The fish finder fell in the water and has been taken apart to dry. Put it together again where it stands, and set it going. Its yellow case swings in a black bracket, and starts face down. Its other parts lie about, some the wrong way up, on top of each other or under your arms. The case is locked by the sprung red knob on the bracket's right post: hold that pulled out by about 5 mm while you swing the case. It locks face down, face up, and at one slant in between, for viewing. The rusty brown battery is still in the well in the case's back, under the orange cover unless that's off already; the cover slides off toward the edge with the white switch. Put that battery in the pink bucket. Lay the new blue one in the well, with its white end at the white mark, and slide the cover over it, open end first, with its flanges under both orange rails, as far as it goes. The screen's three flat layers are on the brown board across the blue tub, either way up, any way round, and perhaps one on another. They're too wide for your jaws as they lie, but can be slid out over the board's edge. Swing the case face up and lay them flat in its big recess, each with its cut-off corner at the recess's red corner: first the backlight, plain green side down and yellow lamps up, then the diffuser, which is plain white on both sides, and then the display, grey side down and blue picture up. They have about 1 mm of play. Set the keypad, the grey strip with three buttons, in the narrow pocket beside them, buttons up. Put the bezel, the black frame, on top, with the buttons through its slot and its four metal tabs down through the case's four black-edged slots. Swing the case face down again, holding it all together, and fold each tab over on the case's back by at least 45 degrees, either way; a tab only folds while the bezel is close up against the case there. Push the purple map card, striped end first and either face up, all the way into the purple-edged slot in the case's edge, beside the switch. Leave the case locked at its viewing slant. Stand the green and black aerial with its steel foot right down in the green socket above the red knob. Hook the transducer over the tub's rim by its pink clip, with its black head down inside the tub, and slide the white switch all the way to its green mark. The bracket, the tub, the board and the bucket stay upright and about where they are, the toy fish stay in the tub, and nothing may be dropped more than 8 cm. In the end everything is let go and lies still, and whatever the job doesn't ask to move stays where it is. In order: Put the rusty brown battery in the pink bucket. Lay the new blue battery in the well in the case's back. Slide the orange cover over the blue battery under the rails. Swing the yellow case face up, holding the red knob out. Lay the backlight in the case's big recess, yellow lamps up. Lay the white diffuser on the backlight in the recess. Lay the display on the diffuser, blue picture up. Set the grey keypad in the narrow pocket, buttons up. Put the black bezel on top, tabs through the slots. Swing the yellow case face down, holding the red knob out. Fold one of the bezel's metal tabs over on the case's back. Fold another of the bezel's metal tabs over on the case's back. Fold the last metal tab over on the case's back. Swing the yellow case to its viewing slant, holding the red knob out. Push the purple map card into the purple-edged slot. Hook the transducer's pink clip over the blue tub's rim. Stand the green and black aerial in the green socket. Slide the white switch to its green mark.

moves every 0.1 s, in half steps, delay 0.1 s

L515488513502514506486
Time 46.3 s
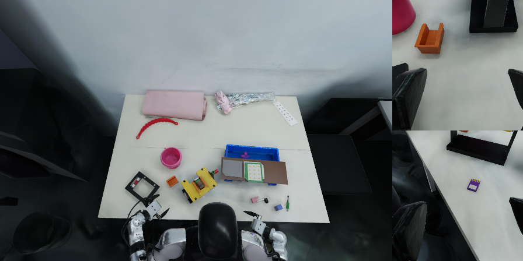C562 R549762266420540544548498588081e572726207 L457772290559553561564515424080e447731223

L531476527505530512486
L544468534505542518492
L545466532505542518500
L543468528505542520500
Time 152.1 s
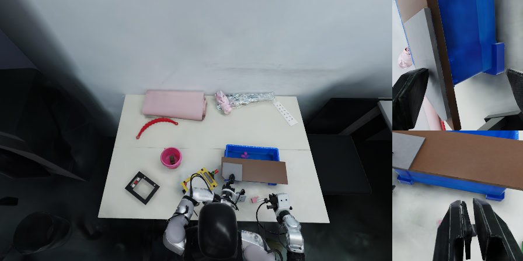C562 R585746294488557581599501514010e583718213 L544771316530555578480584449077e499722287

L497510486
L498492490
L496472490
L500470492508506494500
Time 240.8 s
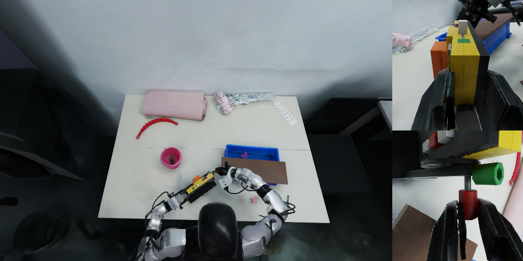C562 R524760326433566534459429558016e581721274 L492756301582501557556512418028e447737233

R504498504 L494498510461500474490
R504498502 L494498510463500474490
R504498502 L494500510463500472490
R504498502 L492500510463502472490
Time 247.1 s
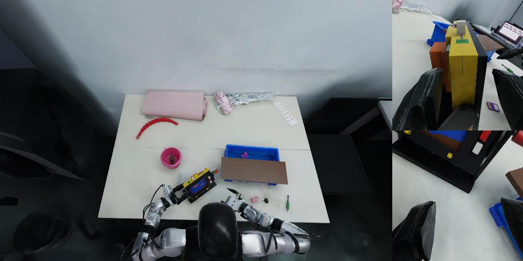C562 R533766293439554559553473580064e594716245 L489756304583501556551457426049e443734237

R502546448473530513500
R504544454476528509500 L492500494
R504546452476524507500 L485500489
R500538456478520507500 L481500489
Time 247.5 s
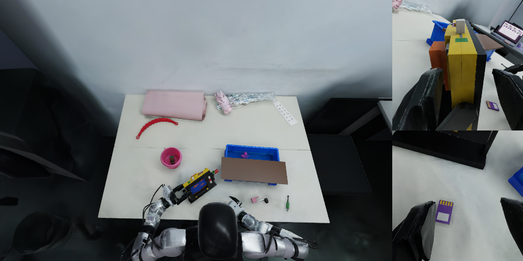C562 R534773287447558562569486571064e593719241 L489757303583502556551457425049e443734236

R496524466484512507500 L486496497
R495520468486508507500 L484496495
R495520468488508505500 L482496491
R495522468486508505500 L480496491
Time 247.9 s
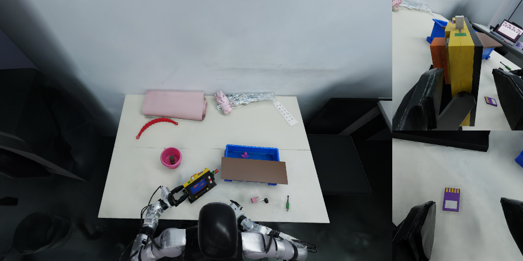C562 R535776285451561563575492566064e592721238 L486757301583501556551457425049e442733235

R495520470488508505500 L484496495
R495518472488506505500 L486496495
R493516472488506507500 L486498495
R493514472488504507500 L486498495
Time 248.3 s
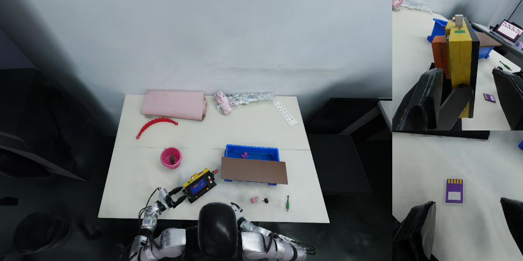C562 R536779283454562563578495563064e591723237 L484757300583501556551457425049e442732234

R493514470488504505500 L486498497
R491512472490502504500 L488498497
R489508476492500504500 L492496498
R491508478494500504500 L494498500
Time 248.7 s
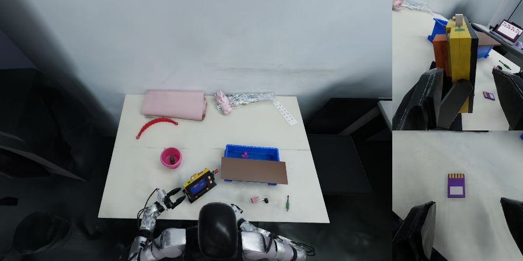C562 R536780282455564562579497561064e591723236 L483757299583501556551457425049e442731233

R491506480494500504500 L496498502
R489504480494498502500 L496496502
R489504480494498502500 L496496502
R491502484 L498498502
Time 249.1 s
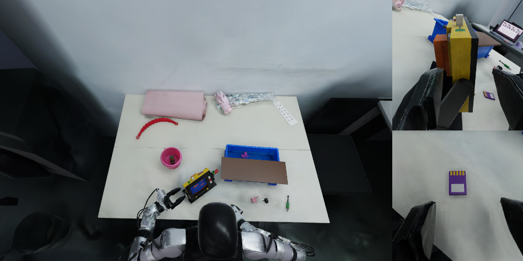C562 R535780280454564562580499560064e591723236 L482757299583501556551457425049e442731233

R496502490
R496500494
hold
hold
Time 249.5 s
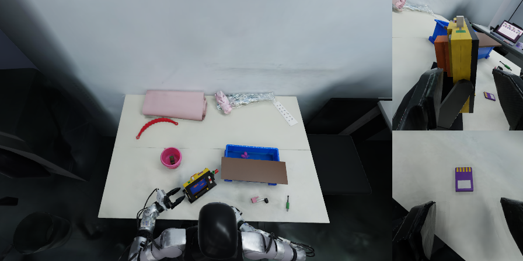C562 R535781279454565561580500560064e591723236 L482756299583501556551457425049e442731233

hold
hold
R494512508500500500478
R491520516500500500478
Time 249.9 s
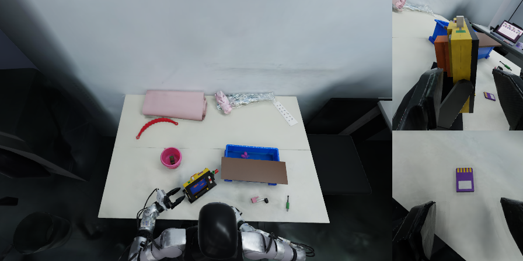C562 R534781279453564561580501560056e590724236 L482756299583501556551457425049e442731233

R491524520500500500487
R497524514
R496518510
R496514508
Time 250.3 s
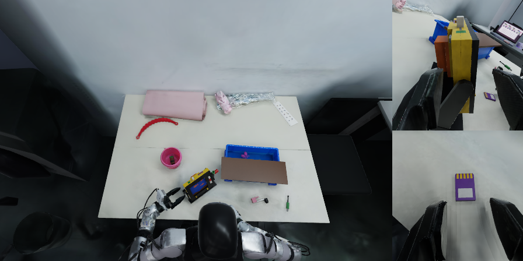C562 R532784283453564561580500560043e588728237 L482756299583501556551457425049e442731233

R496512508
R496512508
R496512510
R496510510
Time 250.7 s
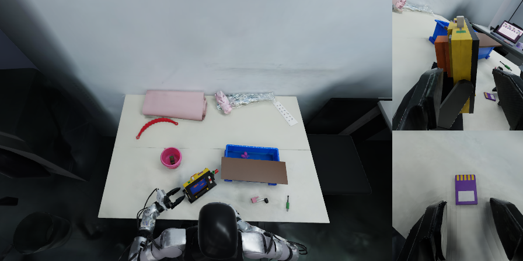C562 R531786284453564561580500560043e587730237 L482756299583501556551457425049e442731233

R496508508
R500506504
R502504502
R504504502
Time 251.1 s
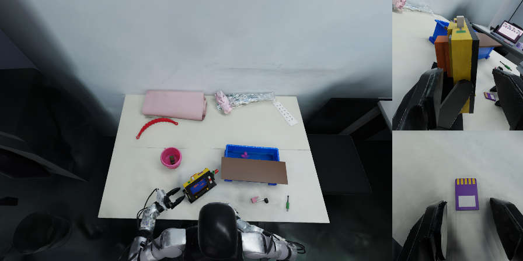C562 R531786285453563562580500560043e587732238 L482756299583501556551457425049e442731233

R504504502
R504504502
R504504500
R504504500
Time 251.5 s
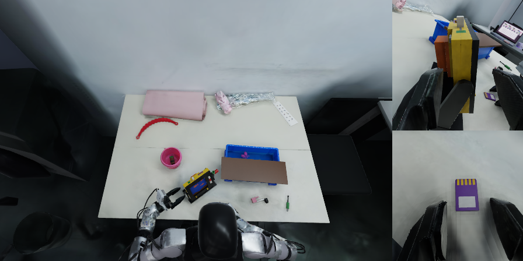C562 R530786285453563561579501561043e587732238 L482756299583501556551457425049e442731233

R504504500
R502504500
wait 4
R502502498500502498460
R502502498500502498460
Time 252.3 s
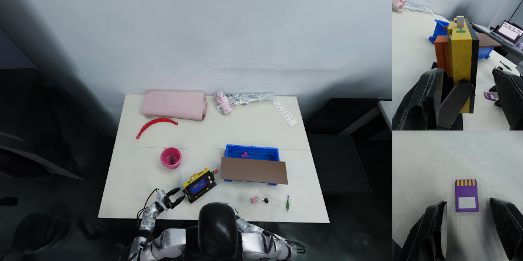C562 R530786285452563561579501561025e587732238 L482756299583501556551457425049e442731233

R504502500500502496471
R504502500500500498480
R502502498500500498480
R502502498500500498480
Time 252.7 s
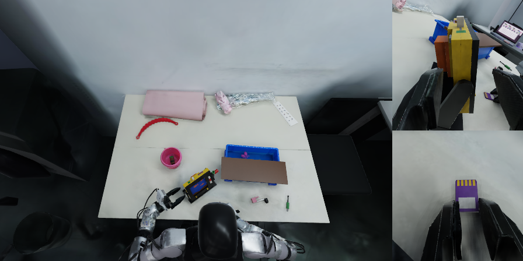C562 R530786285453563562580501560021e587731238 L482756299583501556551457425049e442731233

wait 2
R502472500
R502442502502496498490
R493428512510484496490
R475422529522474499490
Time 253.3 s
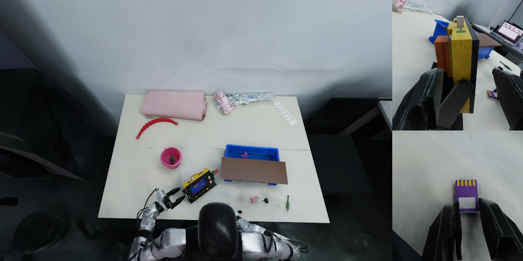C562 R533781285455566560577494564021e589727240 L482756299583501556551457425049e442731233

R474434535526468495490
R478442535528466493490
R478444535530464493490
R478446535530462493490
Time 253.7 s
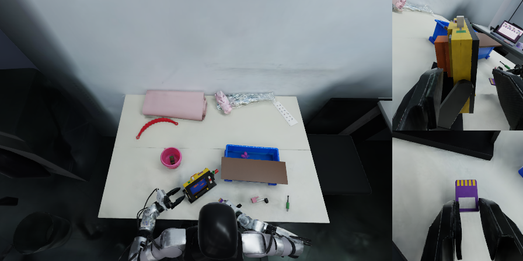C562 R531773290449562559562479575021e591723245 L482756299583501556551457425049e442731233

R478444535530462491490
R478444535530462491490
R477444533530462491490
R477444533530462491490
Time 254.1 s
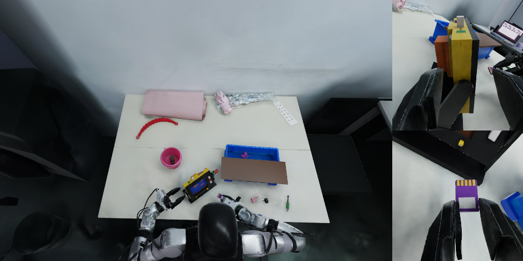C562 R530767296442559556543463582021e592719249 L482756299583501556551457425049e442731233

R477444533532462491490
R477442533532460491490
R477444533532460491490
R479444533530460489490
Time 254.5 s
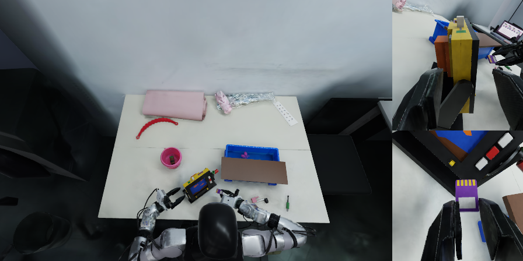C562 R528761300436556553525450583021e593716253 L482756299583501556551457425049e442731233

R479446533530460489490
R481444533532460489490
R481446531532460489490
R481446529531460487490
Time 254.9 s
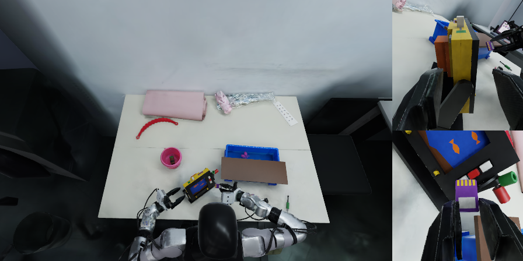C562 R526755305430554547503437578021e592714256 L482756299583501556551457425049e442731233

R479448529531462485490
R477448527531462485490
R475450525531462485490
R477452525531462483490
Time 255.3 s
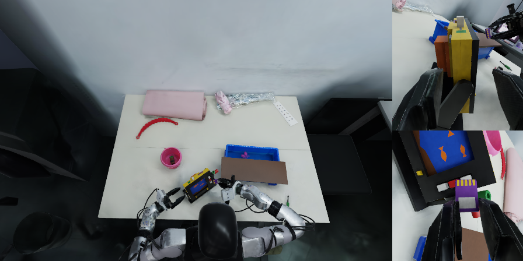C562 R524749310427555541482427566021e591713261 L482756299583501556551457425049e442731233

R475456523531462481490
R475458521531462481490
R473460519529462479490
R473464517529464479490
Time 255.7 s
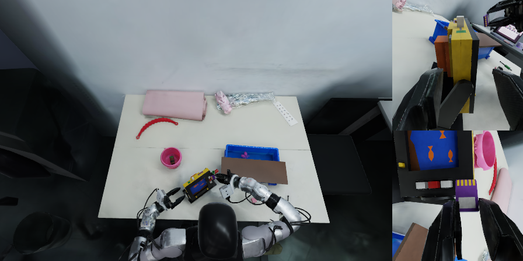C562 R521744314426558534461422548021e588713267 L482756299583501556551457425049e442731233

R473466515529464477490e476502539
R475468515529466477490
R473464517531466477490
R475462519533466477490
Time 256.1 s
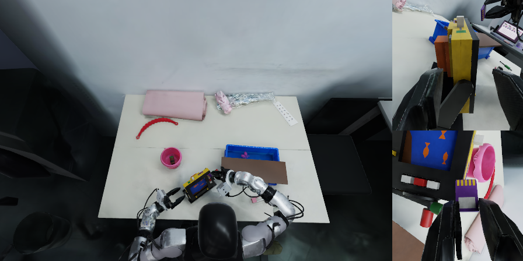C562 R517741317428563529443423529021e584713274 L482756299583501556551457425049e442731233

R473470515531466475490
R475474513531466475490
R474478511531468473490
R476482511529468473490
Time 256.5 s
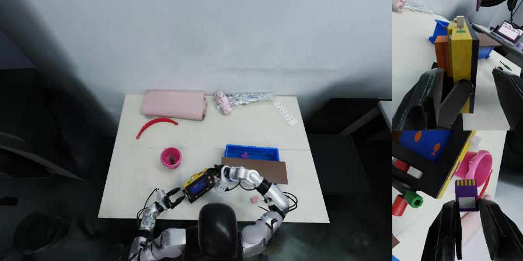C562 R513739319433569527429430505021e579711280 L482756299583501556551457425049e441730232

R476486509529468471490 L497476488499500512500
R480490509529470471490 L495452476497498526500
R480494507529470471490 L503442488504504536500
R480496505527470469490 L513444513512508536500
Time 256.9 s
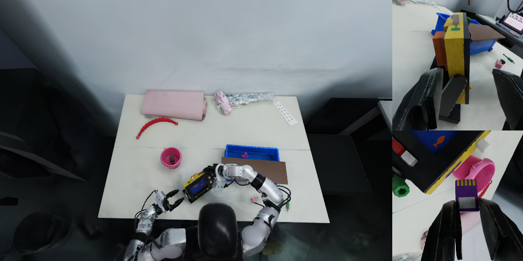C562 R509740320441576526419443484021e573708285 L481752295582514556557463427049e438723231

R480498505527470469490 L515454529514510535500
R482500505527470469490 L513464527512510538500
R484500505527474469490 L511466530510508536500
R486498507525476473490 L509468530509506532500
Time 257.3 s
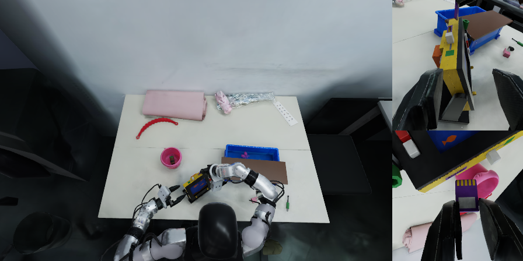C562 R507742321451583527415461464021e568706288 L484745300581528552558481421049e434713235

R486496507521480477490 L507472528507502524500
R488492507517484483490 L503474524507502520500
R490490504515486485490 L501478520505502516500
R492488504514488489490 L501482518505500512500
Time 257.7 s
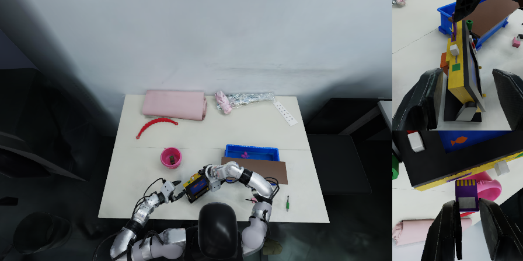C562 R505744321458586529415474454021e564705290 L485741304578537551557492418049e432708239

R490486504514488489490 L501486516502500510500
R490484506512490491490 L501486514502500510500
R490484504512490491490 L501486514502500510500
R492484504512490491490 L501486514504500508500
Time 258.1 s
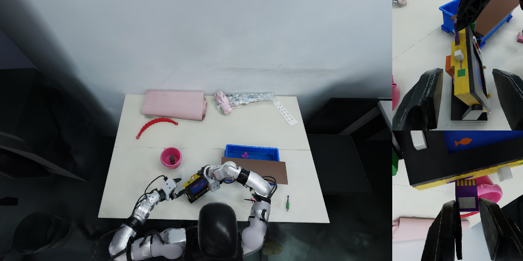C562 R504745321461587530416479450021e562704291 L485740306576541551557496418049e432705242

R492484504512490493490 L499488512502500508500
R494484504510492496490 L498490510
R494482504508494498490 L498492506
R494480502506496498490 L498496504
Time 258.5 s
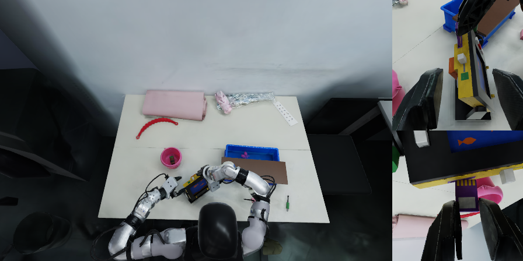C562 R504746321462587531416483448021e561704291 L485739307575544550557498418049e432704243

R494480502506496500490 L498494506
R494480502506496500490 L498496506
R494482502504496500490 L498496504
R496486504 L496498504
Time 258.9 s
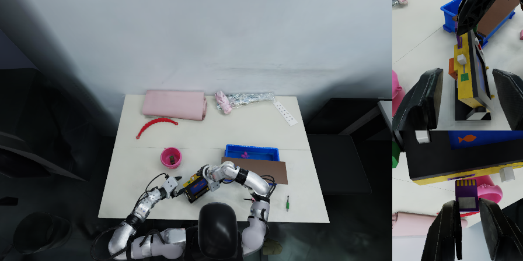C562 R504744321463587533417485446021e560703291 L485738307575543550557498418049e432703243

R498494502 L496498504
Re500508500
hold
hold
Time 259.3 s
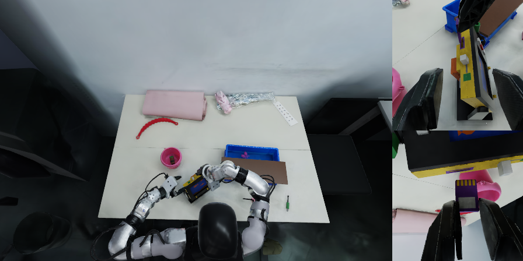C562 R503743321462587532418484446021e560703291 L485738307574543551557499418049e432703243

hold
hold
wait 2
R500508500498502498490
R500514500496502496490
